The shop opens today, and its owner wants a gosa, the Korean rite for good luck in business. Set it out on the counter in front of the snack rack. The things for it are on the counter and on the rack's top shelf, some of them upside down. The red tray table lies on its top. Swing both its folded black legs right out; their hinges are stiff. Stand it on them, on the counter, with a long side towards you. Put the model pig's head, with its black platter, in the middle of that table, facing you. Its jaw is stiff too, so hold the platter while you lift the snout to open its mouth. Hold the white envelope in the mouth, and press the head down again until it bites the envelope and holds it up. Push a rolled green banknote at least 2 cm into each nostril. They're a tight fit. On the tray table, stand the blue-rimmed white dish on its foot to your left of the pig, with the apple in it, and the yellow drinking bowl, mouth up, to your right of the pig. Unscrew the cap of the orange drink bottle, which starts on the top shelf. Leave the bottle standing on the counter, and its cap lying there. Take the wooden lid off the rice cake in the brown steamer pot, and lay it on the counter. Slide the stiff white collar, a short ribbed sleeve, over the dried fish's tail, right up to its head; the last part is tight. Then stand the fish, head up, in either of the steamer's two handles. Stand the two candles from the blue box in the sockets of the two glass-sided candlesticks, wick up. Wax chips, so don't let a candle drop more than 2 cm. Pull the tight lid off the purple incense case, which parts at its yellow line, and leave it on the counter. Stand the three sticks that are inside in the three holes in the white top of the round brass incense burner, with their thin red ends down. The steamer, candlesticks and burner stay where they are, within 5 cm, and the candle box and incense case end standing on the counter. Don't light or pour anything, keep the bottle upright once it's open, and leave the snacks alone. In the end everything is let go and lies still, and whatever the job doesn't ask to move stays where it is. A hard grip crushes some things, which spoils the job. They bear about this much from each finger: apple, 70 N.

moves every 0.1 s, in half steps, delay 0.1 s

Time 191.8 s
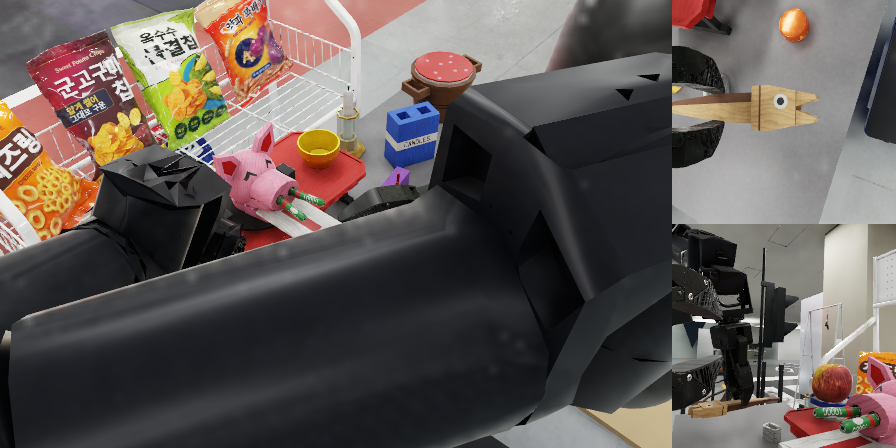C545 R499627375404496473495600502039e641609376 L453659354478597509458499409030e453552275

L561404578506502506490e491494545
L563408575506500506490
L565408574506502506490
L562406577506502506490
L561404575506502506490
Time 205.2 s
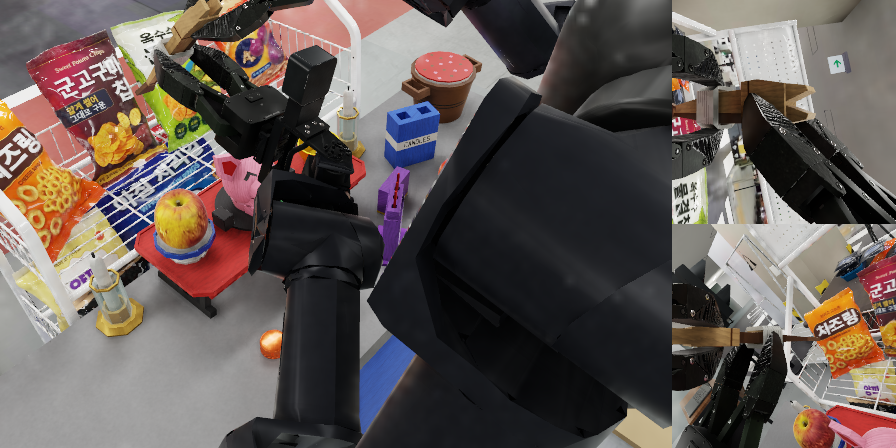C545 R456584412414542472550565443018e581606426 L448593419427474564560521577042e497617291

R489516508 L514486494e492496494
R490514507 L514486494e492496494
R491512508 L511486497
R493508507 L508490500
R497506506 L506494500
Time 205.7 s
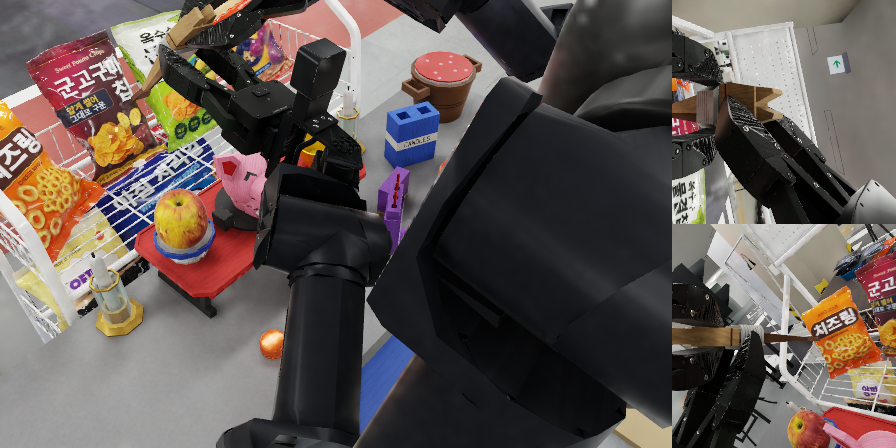C545 R454586413414542472550565443018e581606425 L450591418427474563560521577042e496617290

R497504506 L507494501
R497504506 L507492501
R497504506 L507492501
R497504506 L507492501
R497504506 L507492501
R500504506 L507492501
R500504506 L507492501
R499504504 L507492501
R499502504 L507492501
R500502506 L507492501
R500504506 L507492501
R499502501 L503496500
R500500500500500500490 L500500500500500500490
L500500500500500500522
L500500500500500500522
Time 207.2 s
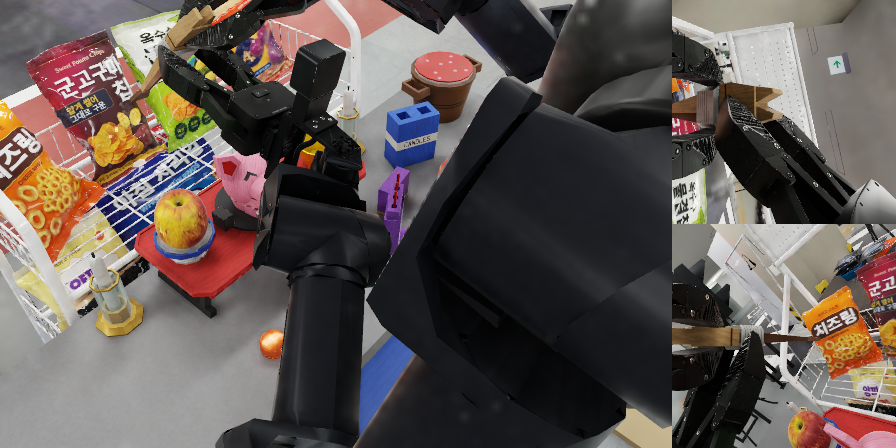C545 R454587413414542472550565443018e580606425 L450591418427474563560521577042e496617290

L500500500500500500520
L497504500497500500509
L497504500
L497504500
L497504500
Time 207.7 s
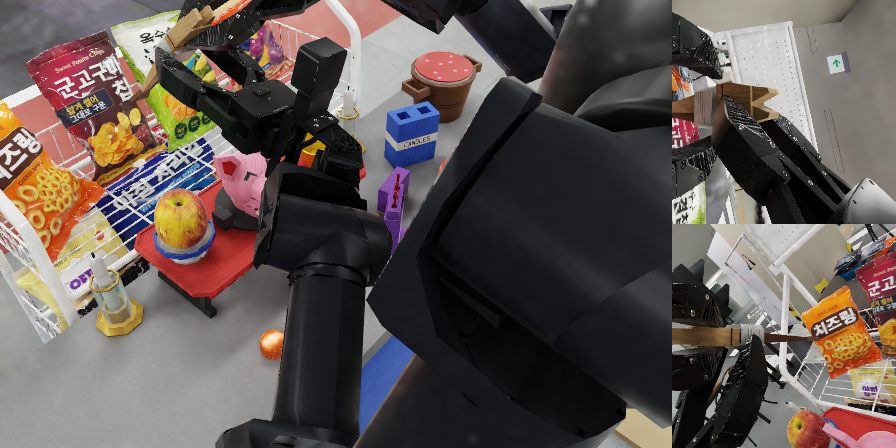C545 R454587413414542472550565443018e580606425 L450591418427474564560521577062e497617289

L497502500
L521510479
L545518458
L555530442496504493500
L548532435490506487500
R524506527530482499490 L516532419477510474500
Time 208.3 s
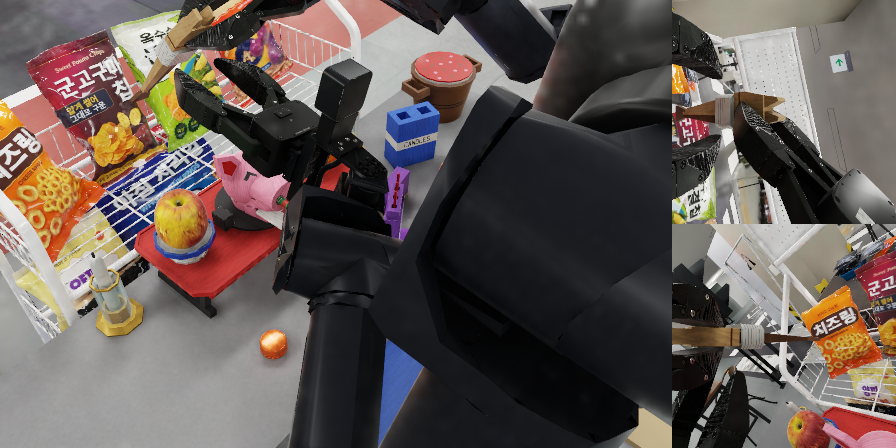C545 R454587413414542472550565443018e582605426 L458594409427478565561522576062e498616280

R548514554561466499490 L490530411469514463500e500466390
R554516579572464499490e556448568 L476514402470514465500e497456395
R556516571571462497490e547446555 L476518402469514463500
R554516574569464499490 L473518402468512465500
R555514575572464499490 L471512402468512467500
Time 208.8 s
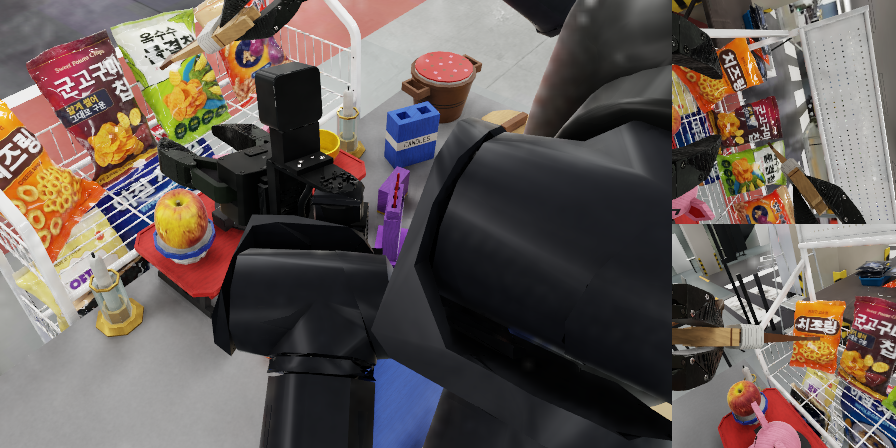C545 R466591426423559474560580502018e593594439 L457604387438522575578517560062e497607256

R556516571571462497490 L475500441482506484500
R555516569571462497490 L477488477
R554516571569462499490
R555516567569460499490 L503504500
R556516568569460496490
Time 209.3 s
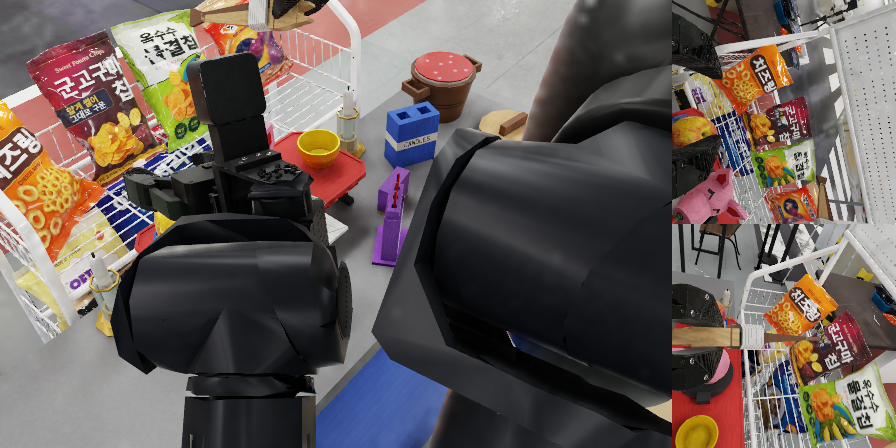C545 R481596444430571492547554570018e601579449 L453604377444537574582515555062e494601250

R556512565568458495490
R554506565564454493490 Le492488491
R552506564561452490490 Le489486491
R538500547545462492490e504488504
R528496528533470493490e531468509
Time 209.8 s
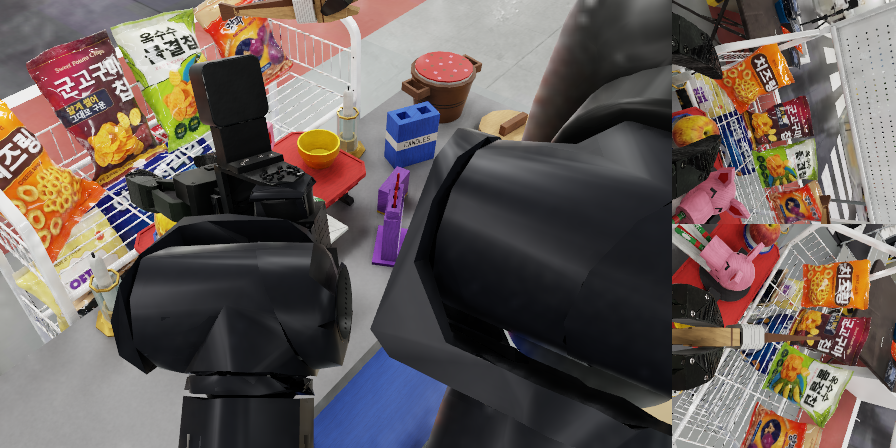C545 R495601461436576508512500599018e604572452 L453605377444537574582515554062e493600249

R527500527533470490490
R525506520531470489490
R535510530541456482490e569410504
R547518541550444473490e568412497
R555524544554440466490 Le490488493
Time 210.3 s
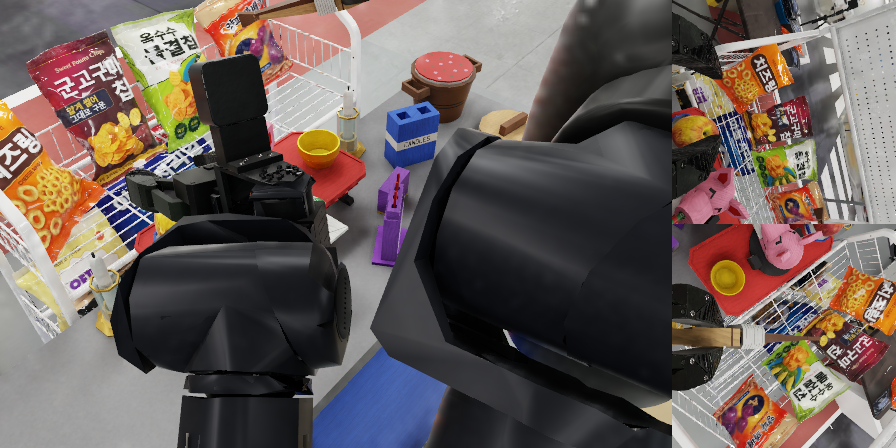C545 R503600471440579513480469593018e616559453 L453605377444537574582515555062e492599249

R558528541552438462490 Le490486493
R558526544552436462490
R558528550551440463490
R555526552548444466490
R551520551547444468490
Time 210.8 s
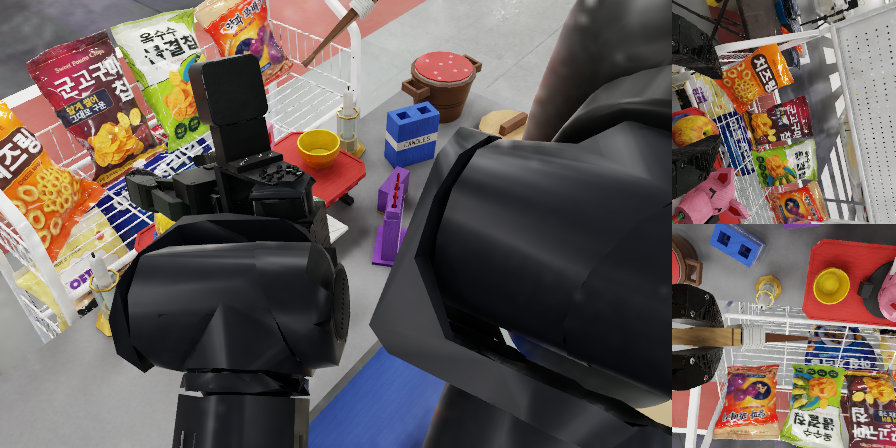C545 R515605483455586526426448543018e628550450 L453605377444537574582515555062e491598248

R551518554547446468490
R551518554547446468490
R552518552547446468490 Le490486493
R551516554547446470490 Le490486493
R551516554547446470490
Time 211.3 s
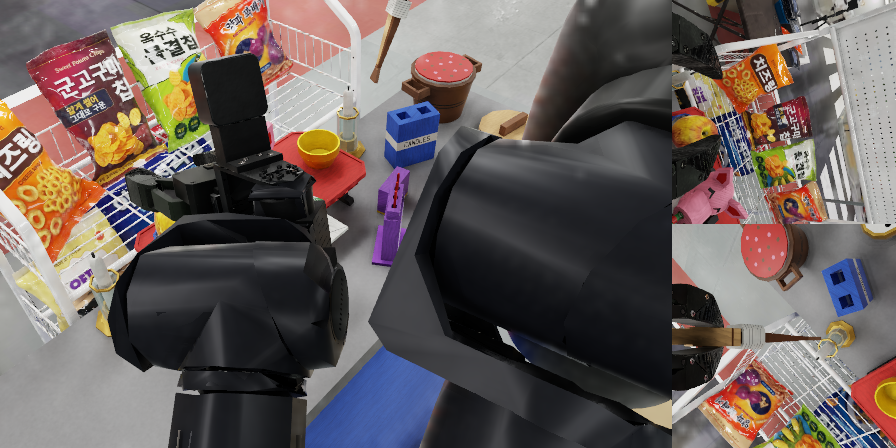C545 R528609497462581544408469477018e635548447 L453605377444537574582515555062e490597248

R552518552547446468490
R537534534533462476490
R524550518517480486490
R513538501504492493490
R508516497
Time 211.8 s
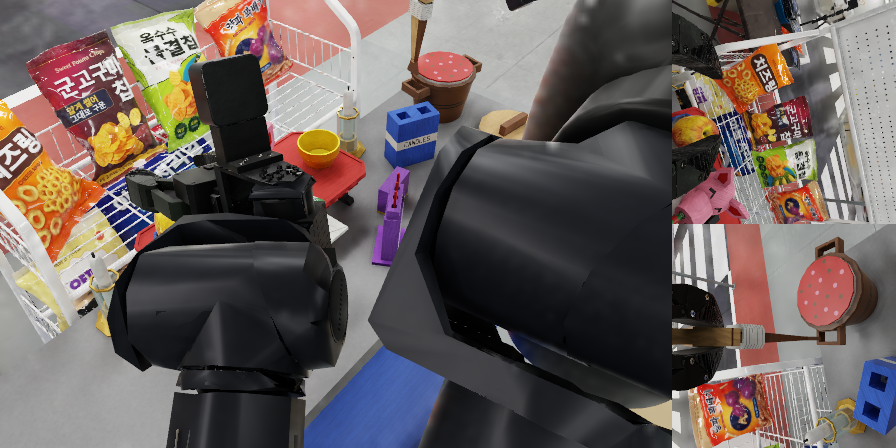C545 R536615507460574554419500441018e639547444 L453605377444537574582515555062e490596247

hold
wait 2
R503512497503498500490
R503524492504496499490
R504536487
R501534493
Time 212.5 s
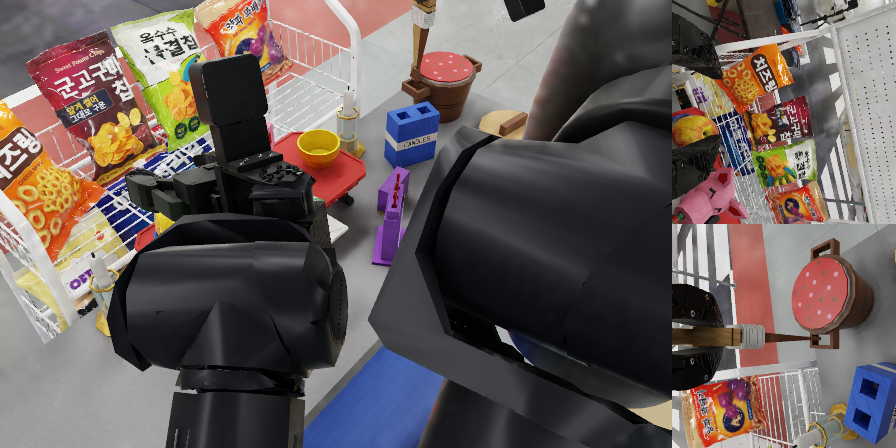C545 R537619506459573555420501440018e639547444 L453605377444537574582515555062e490596247

R500536497
R500538497
R501526496
R500510497
hold
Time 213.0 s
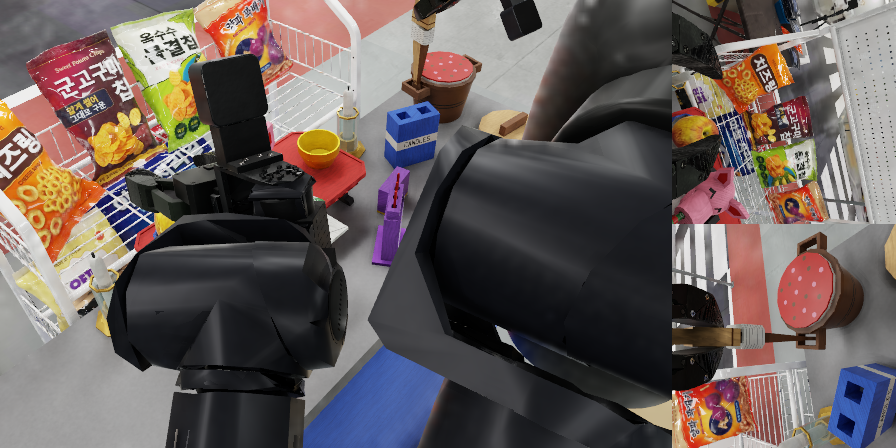C545 R537626506460573555420501439018e638548445 L453605377444537574582515555062e490596247

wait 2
R500524500
R500544500
R504560496
R503556497
R503556497
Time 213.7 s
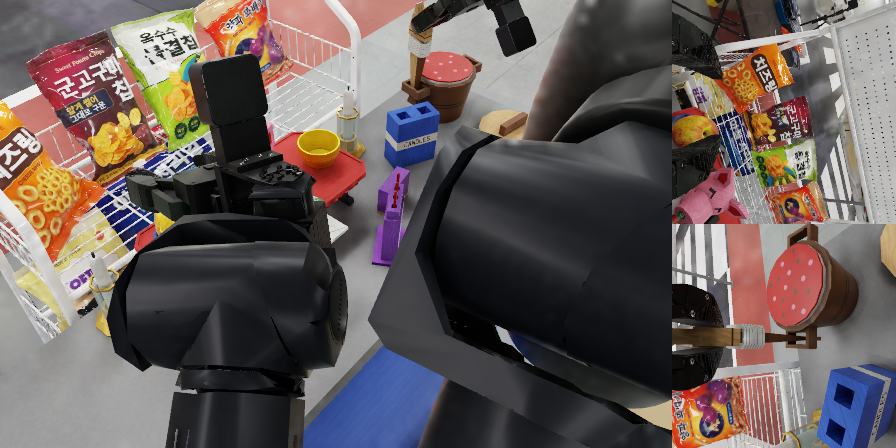C545 R537633506459573555421501439018e637550445 L453605377444537574582515555062e490596247

R503556497
R504540496
R503522497
R500508500500500500530
R500504500500500500530
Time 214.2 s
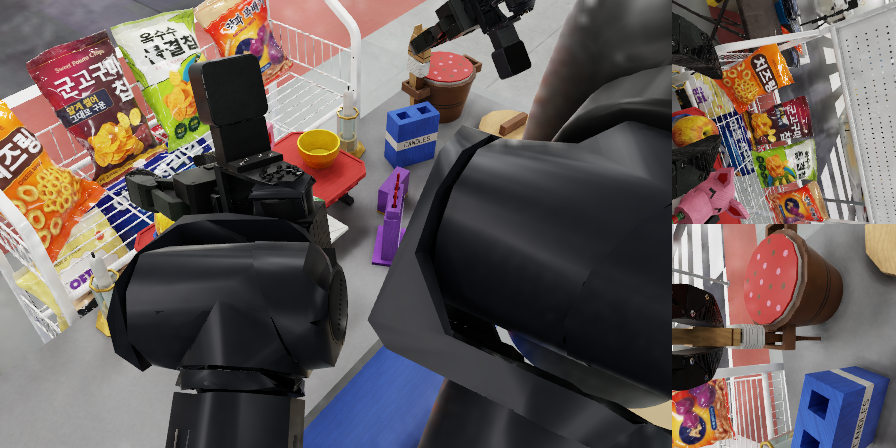C545 R537642506460573555420501439019e635553446 L453605377444537574582515555062e490596247

R501502499500500500526
R500504497500500500511
R500504497
hold
hold
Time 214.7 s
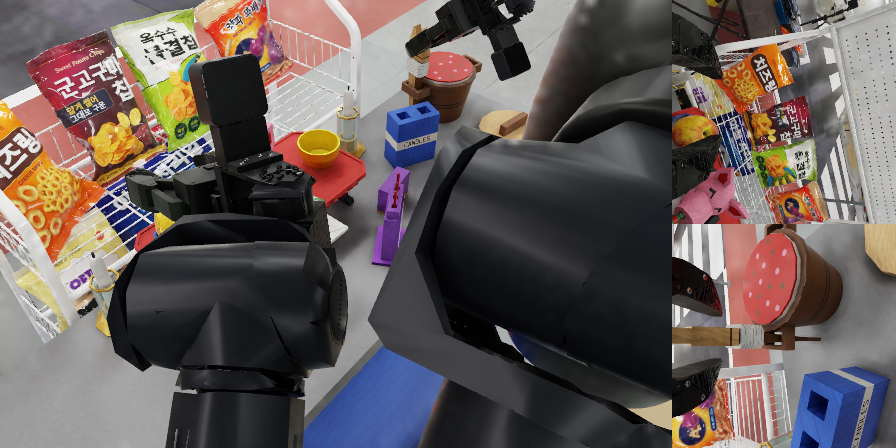C545 R537643506460573555420501440046e635552446 L453605377444537574582515555062e489596247

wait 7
R516474482 L542522520492524497460
R530448462 L583546541483548494460
R531432455 L595556547480554494468
R526430455 L593554548482554496486
R513458473 L595554547482554496500
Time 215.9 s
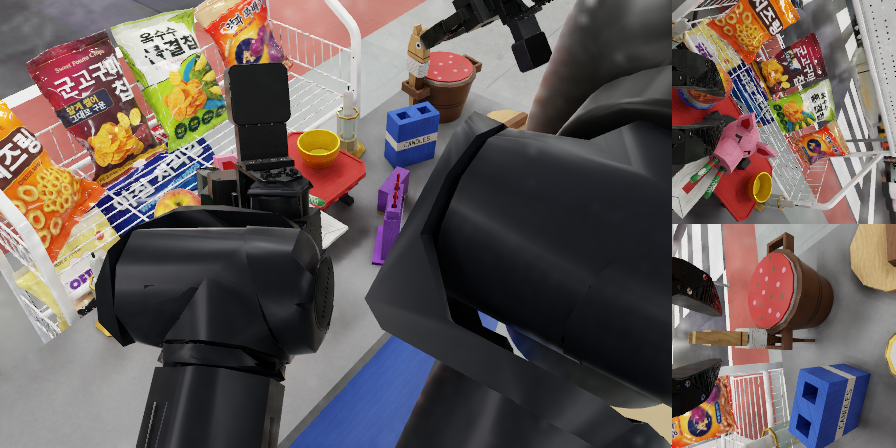C545 R543634498460574555420502440046e642547442 L470614385473548583596515523025e483592250

R501482493 L593552548480554497500
R499496501 L596550551482556496500
R500496503 L596546554484556496500
R500496503 L595550553482554496500
R500496503 L597552550480556497500
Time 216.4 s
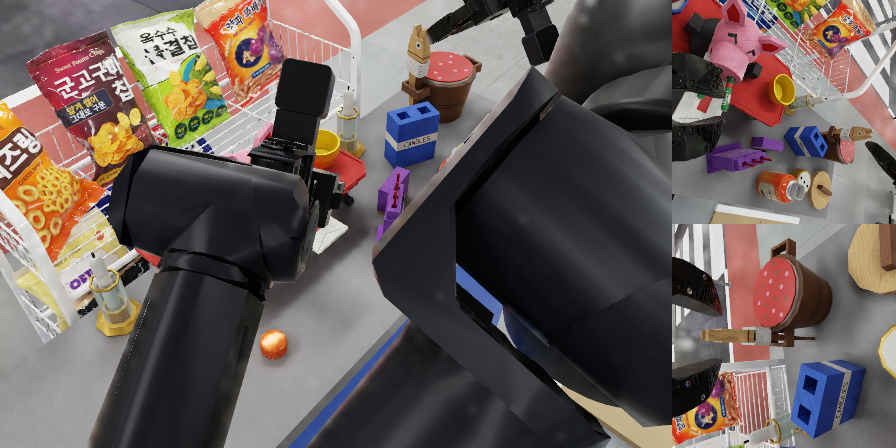C545 R544631496460573555421502439046e645545440 L496629397518563576595509470022e472594269

R500496503 L597550553482556496500
R500496503 L596552551482556496500e480492627
L554530531490532499500
L514510511499508501500
hold
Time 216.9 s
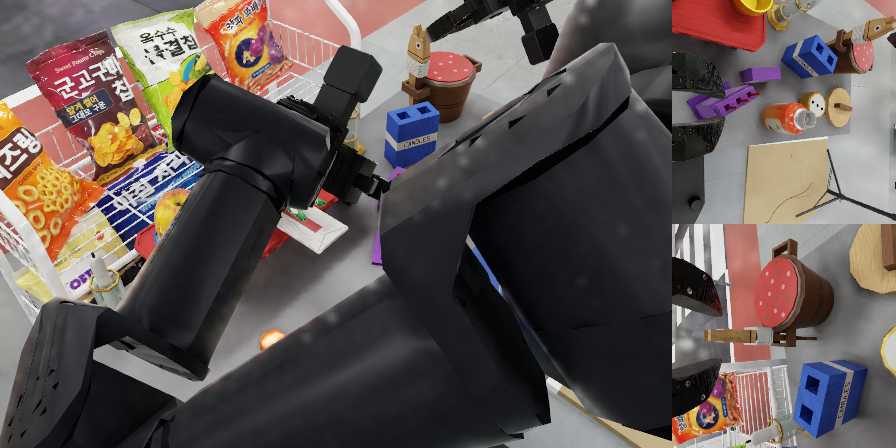C545 R544630496460573555420501439046e645545440 L516640407547570554576500435022e466594294

hold
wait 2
L510514510
L520530523
L530538527
L528540526
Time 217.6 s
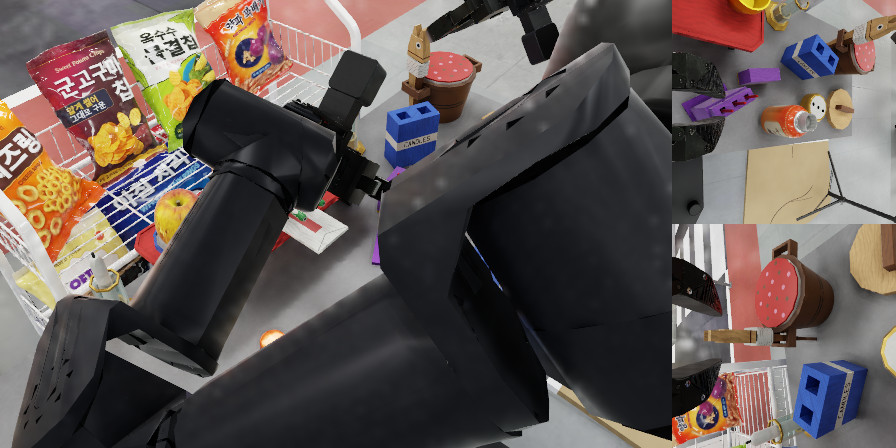C545 R544630496460573555420501440046e645545440 L518644411546570554576501435022e468595296

L521528518
L516518510
L508508506500500500477
L506504500500500500478
L503500500500500500485
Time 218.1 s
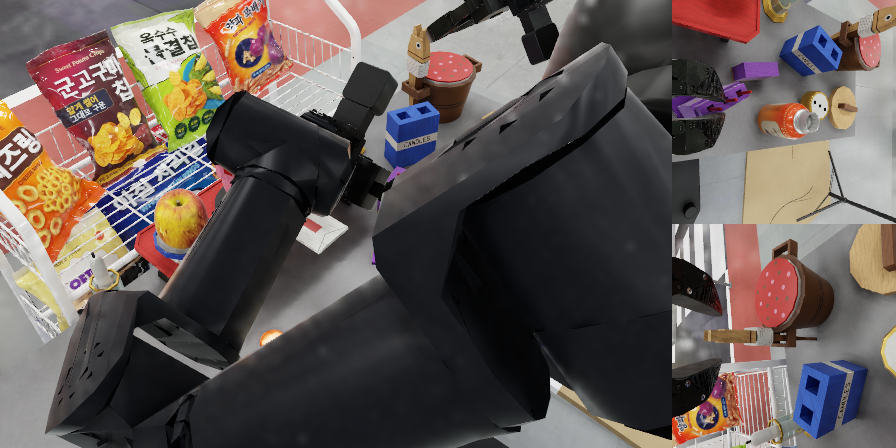C545 R544630496460573555420501440046e645545440 L521649414546570554576500435009e470597300

hold
hold
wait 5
R494482458480494514476 L500496500
R487464414462488530476 L500490500
R487450405459486535481 L500480500
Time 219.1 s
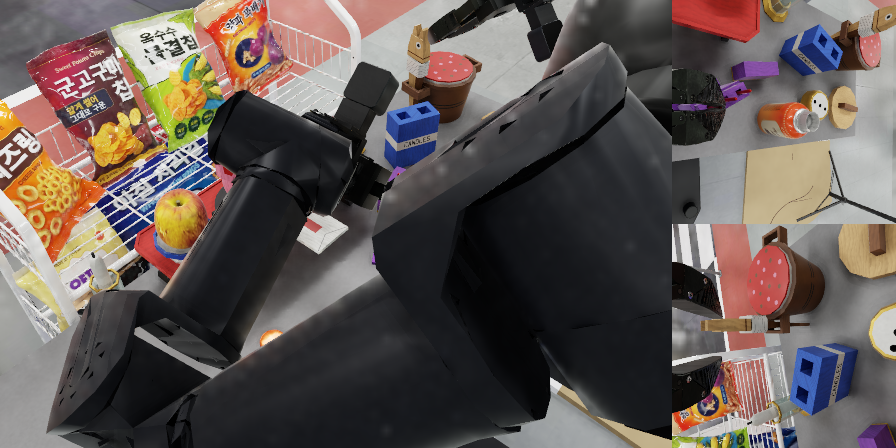C545 R543628490452575545423488438035e648543437 L521649414546571554576500435003e470597300

R486454401457486534492 L500472503
R489454404459486532500 L499460504
R489454404459486532500 L499452504
R492456404457488534500 L497444506
R490460402456488532500 L497438506
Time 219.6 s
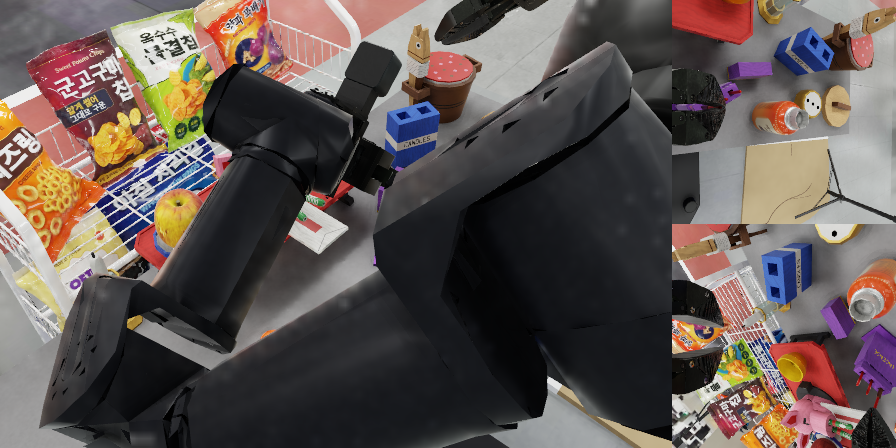C545 R539614463424565508443441443022e657535426 L522641413546571553576499435004e469596302

R492462401456486532500 L497432506
R492460404456486532500e501488496 L497428508
R492462404455488531500e497492503 L497430508
R493466402456488530500 L496432507
R492464395455486531500 L490424504503498489497
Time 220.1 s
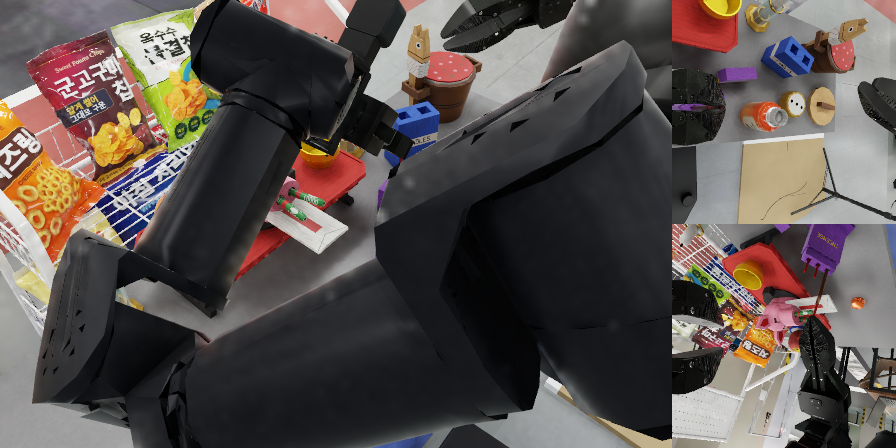C545 R535601438409534476474409469022e658534424 L522626413547571553576499435004e468593306

R490462394453484532500 L486418503506494477497
R496482436473490518500 L473440501507488459497
R501504479493498501500 L467466496507486442497
R500504497 L458486491504484439497e523538415
R500504497 L459488490504484439497e530538428
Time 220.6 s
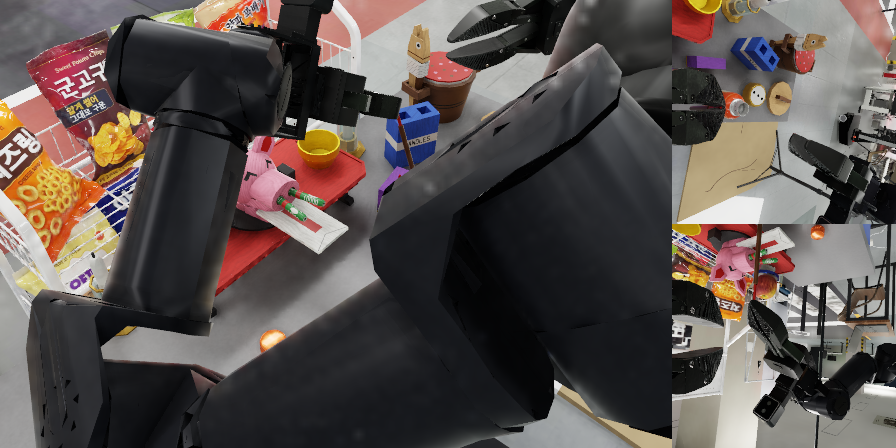C545 R534595422407511464492401490022e657537427 L518610413564548560576477439004e470597299

L460488491504484439497
R500502497 L462488490504484439497
L463488491507484439497
L462488493507484439497
L463488491506486438497
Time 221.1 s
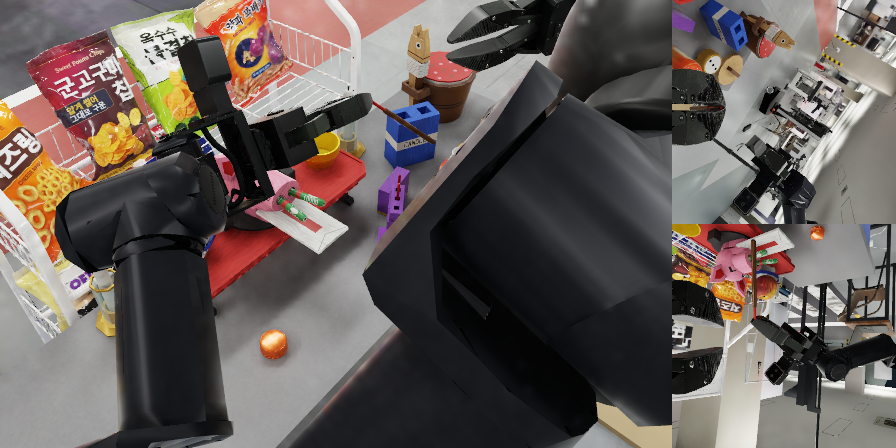C545 R534595422407511464492401490022e657536427 L509605411571506571560441445004e480607286

L463484491506486438497
L462484493506484438497
L462484493507484439497
L463486491507486439497
L462486490507486439497e574530500
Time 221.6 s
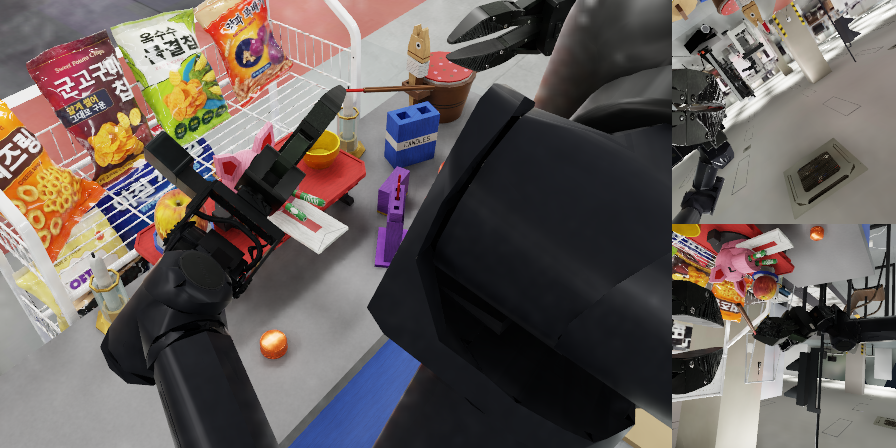C545 R534595422407511464492401490022e657536427 L500600409553465577526420446004e494615282

L476494496504490465497e548520503
L490502499500496489497
L493498499
L494498500
L497498500
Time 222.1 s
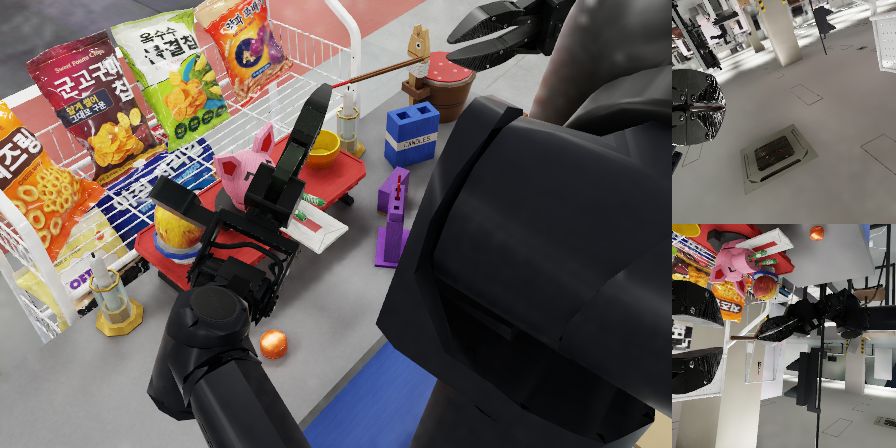C545 R534595422407511464492401490022e657537427 L497599408540454579511417445004e502619282

L497498500
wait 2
R483502491
R466504483499502499500
R459502476
R459502476499502499500
R469500483
R482498487
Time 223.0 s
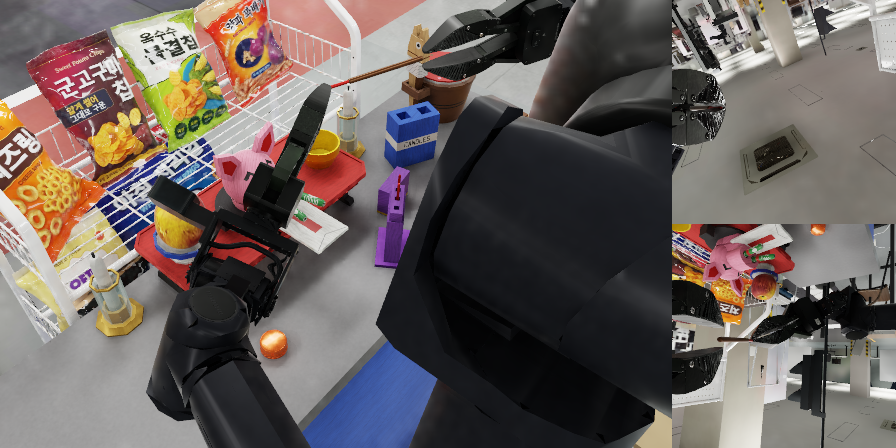C545 R525596418407512466490401491022e655539430 L496599408540454579511417446004e502619282

R490500496500500500478
R496498499500500500478
R499498501501500501486
R500498500501500501495
R500498500500500500495
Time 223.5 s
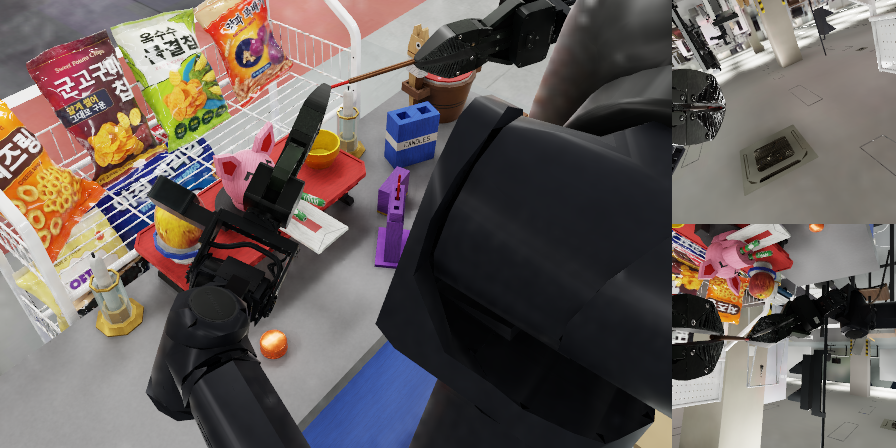C545 R524596417407512466490401492006e654540431 L496599408540454579511417446003e502619282

R500498500500498500495
R500500500
hold
hold
hold
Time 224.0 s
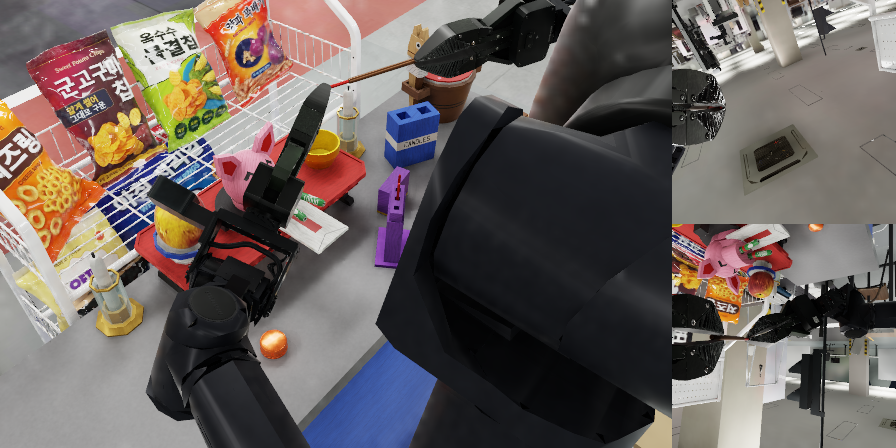C545 R524596417407512465490401492006e654540431 L496599408540454579511417446003e502618282

L500500500500500500522
L500500500500500500522
L500500500500500500518
L500502500500500500508
hold
hold
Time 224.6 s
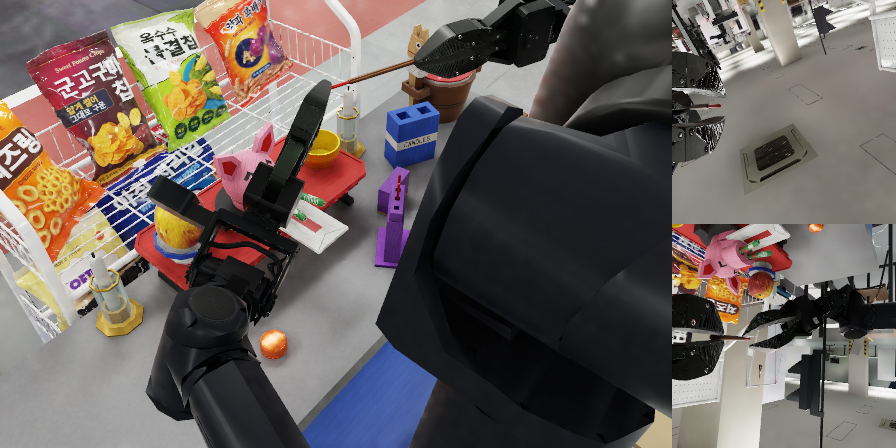C545 R524597417407512465490401491006e654540431 L496599408540453579511417445024e502618282

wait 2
L489512480
L480524460
R528524534513496476495 L472534452
R556548568526492452495 L475534452
R563548595535492448495 L483522472
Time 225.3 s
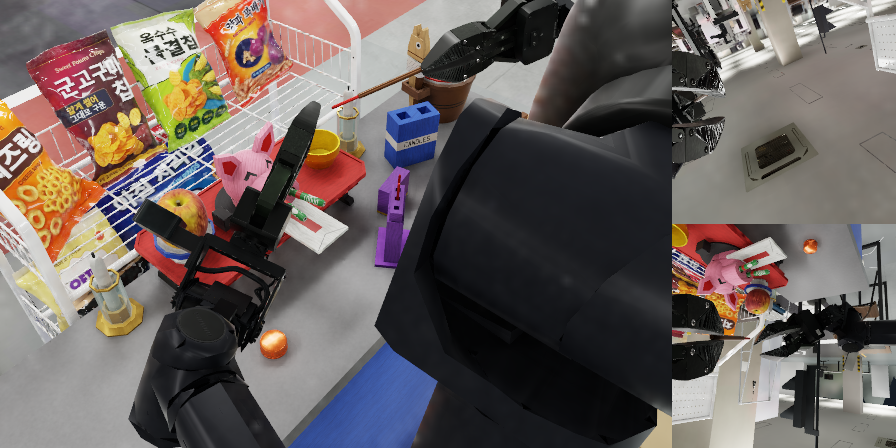C545 R528601420411527463477404486006e654539431 L493603401540453578511417445024e501617278

R565548591533490448495 L494510492
R563548589533490448495
R563550586533490448495
R562548585531490446495
R562550585531490446495e457510542
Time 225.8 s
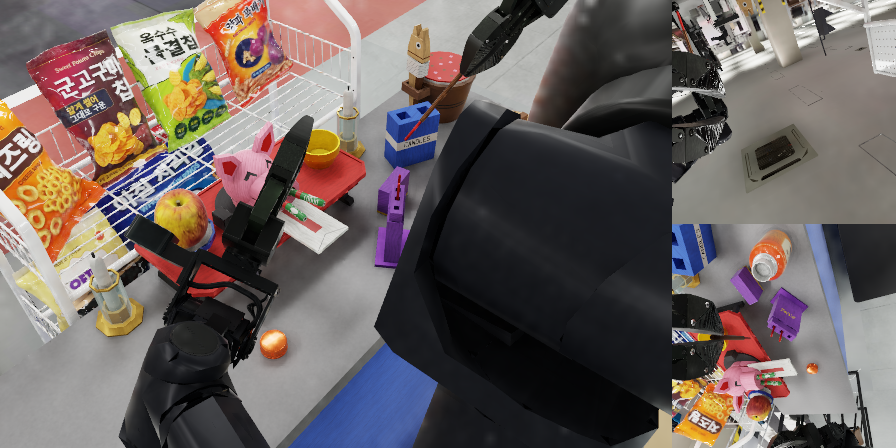C545 R546616443442577472437436455006e650538434 L491605398540454579511417445024e500617276

R562550582530490448495e453520544
R565552579528490446495
R562552577527490448495
R556550574527492451495
R534552545516494470495
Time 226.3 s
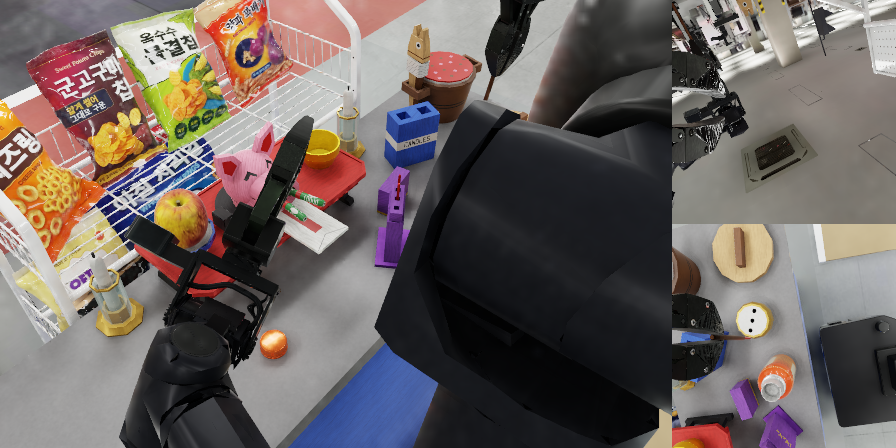C545 R565630465491599495423489437006e639546444 L491605398540454579511417445024e500617276

R513552516504498487495
R511532506501500493495
R507512499
R503502500
R503502500
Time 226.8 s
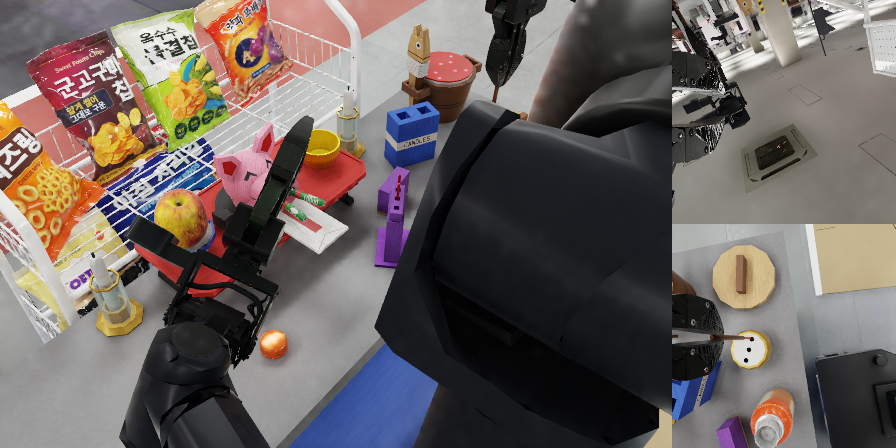C545 R568638469501600500424500435006e634551447 L491605398540454579511417445024e500617276

R503502500
R503502497
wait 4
R500504497501500501495
R499508493503500503495
R500506494
R500504497
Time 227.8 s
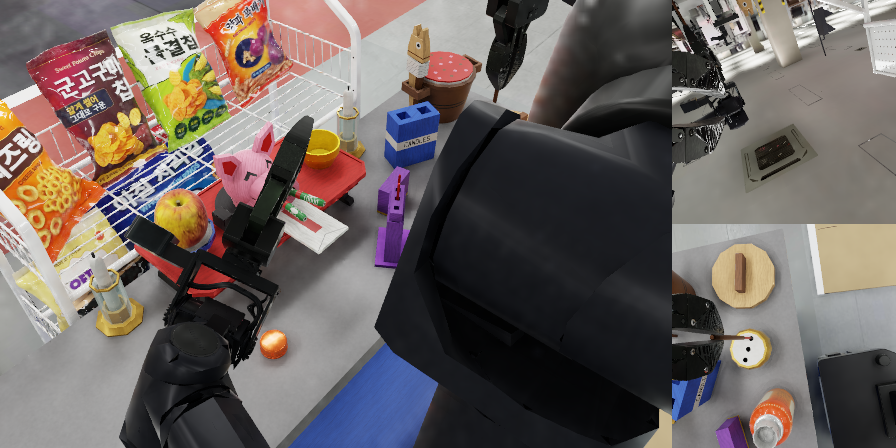C545 R568639468500600501424500436006e635551447 L491605398540454579511417445024e500617276

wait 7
R500502500
R500506500
R500506500
R500508500
R500510500
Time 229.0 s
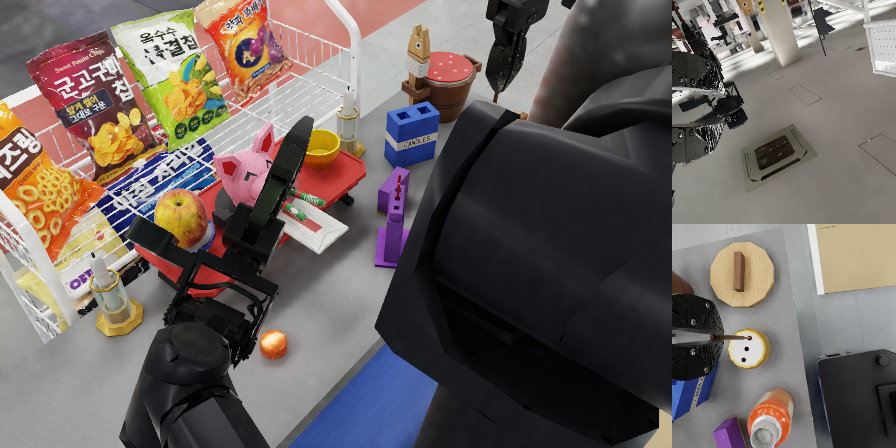C545 R568640468500600501424500435006e635551447 L491605398540454579511417445024e500617276

R500510500
R500510500
R500506500
hold
hold
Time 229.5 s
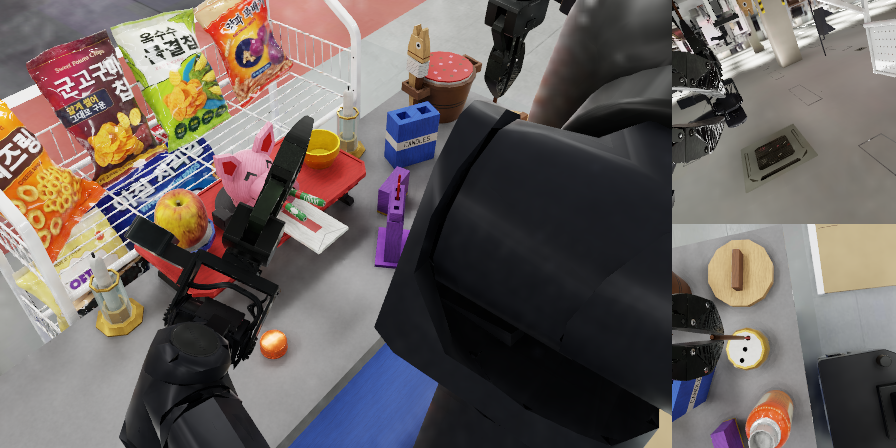C545 R568642468500600501424500435006e635551447 L491605398540454579511417445024e500617276

hold
R500514500
R500530500
R501526499
R501514499
R500506500499500501517
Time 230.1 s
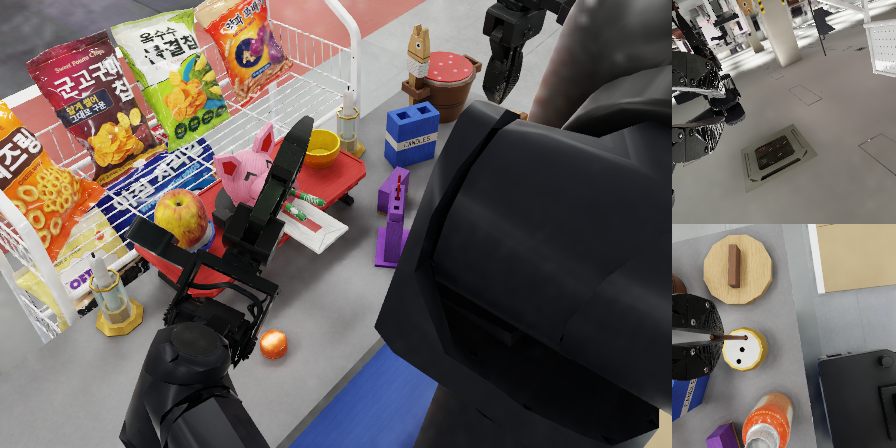C545 R567646468500600501424500435006e634552447 L491605398540454579511417445024e500617276

R500504500499500501517
R504502499500500500513
R501500499500500500506
hold
hold
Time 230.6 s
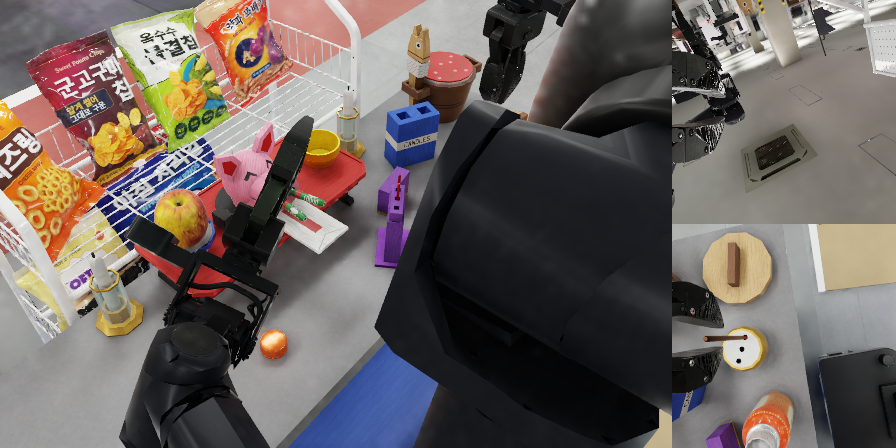C545 R567647468499600500424499436021e634552447 L491605398540454579511417445024e500616276

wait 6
R500464500 L517520509493502527500
R500430500 L532540516486506554500
R496446507 L537540517486508565500
R494482506 L538540518487508564500
L541540518486508562500
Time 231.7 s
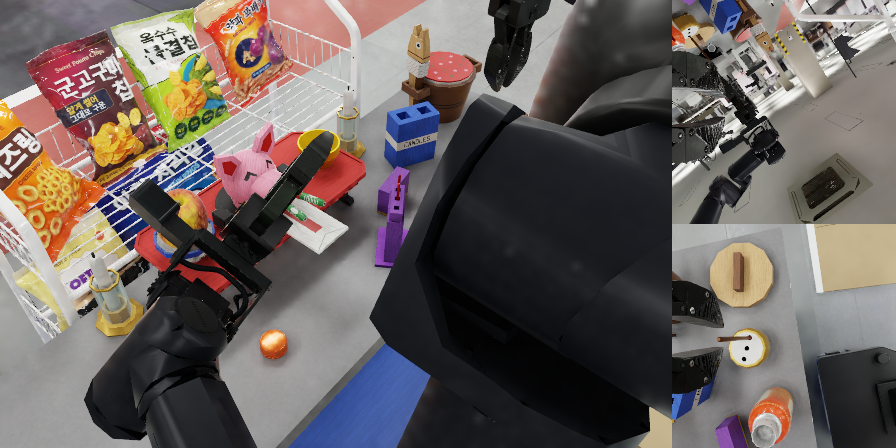C545 R568638468499600500423499436021e635550446 L497614401556480581540421453024e494613274

L541540518486508562500
L541540518486510562500
L541542518486510562500
L540538517486510562500
L540538517486510562500e479494538
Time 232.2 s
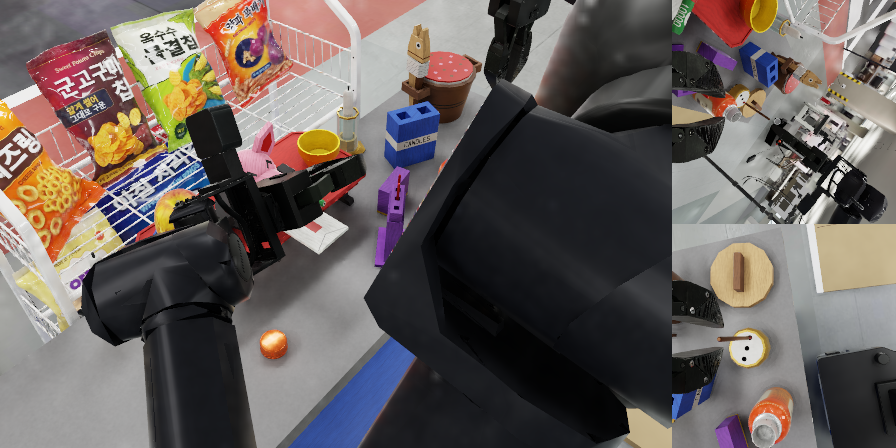C545 R568638468499600500423499436021e635550446 L507627406559527576576448460024e486609276

L541536518487510564500e481498552
L545532523489510562500
L545534523487510561500
L545534523487510561500
L532512516494510534500
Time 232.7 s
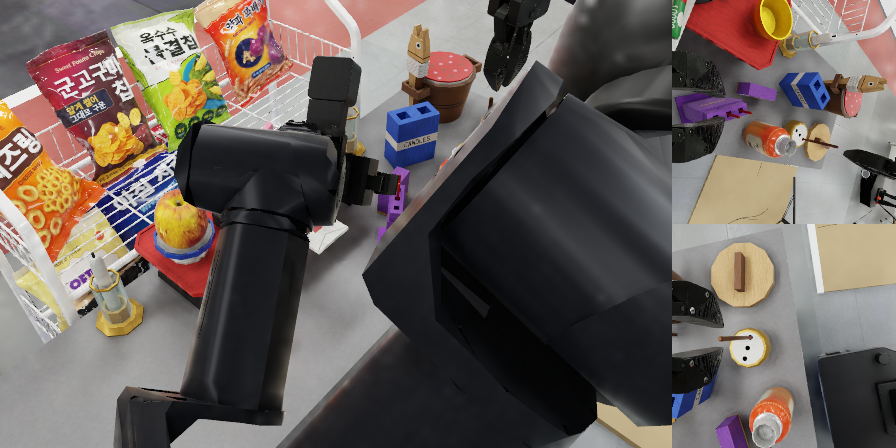C545 R568638468499600500423499436021e635550446 L515640410535567566591492459024e481608290

L520494509500506508500
L494498503
hold
hold
hold
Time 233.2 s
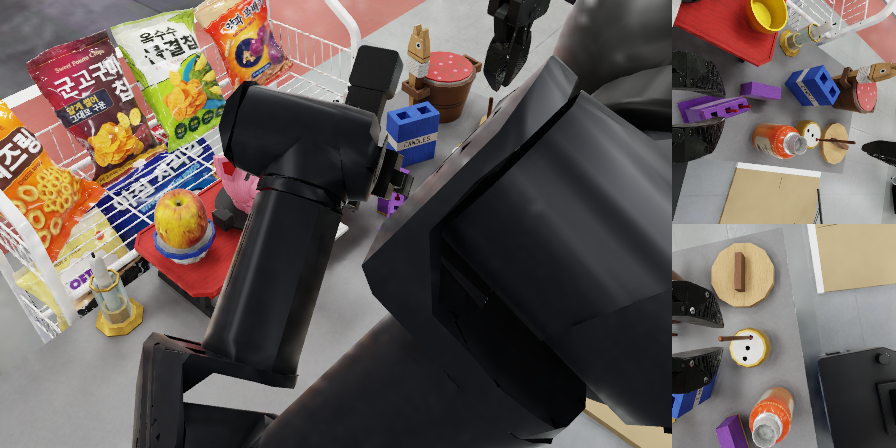C545 R568638468499600500423499436021e635550446 L518640411531571563590500457024e482608298

hold
L510512513500496500500
L518526521500490500500
L528540526499494499500
L527544527
L516534521
L508520511e490494507
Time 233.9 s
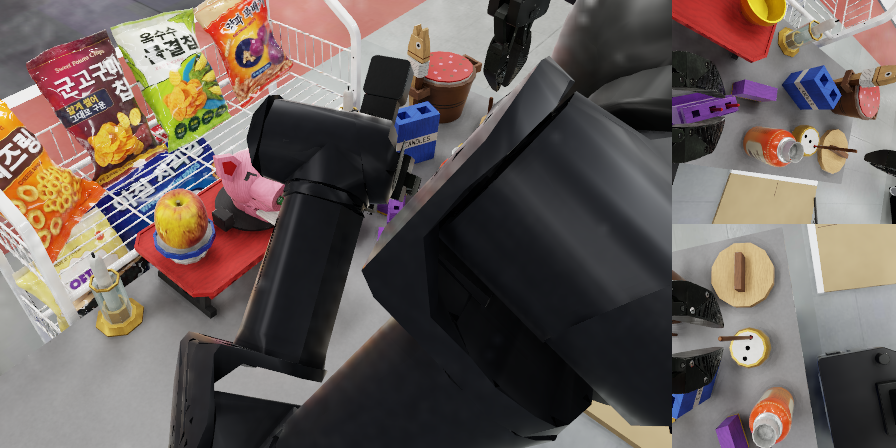C545 R568638468499600500423499436021e635550446 L522647417528571565592500461024e486611301

L503508506500500500476e489492503
L497506500500500500476
L499504499500500500483
L500504497
L500504497
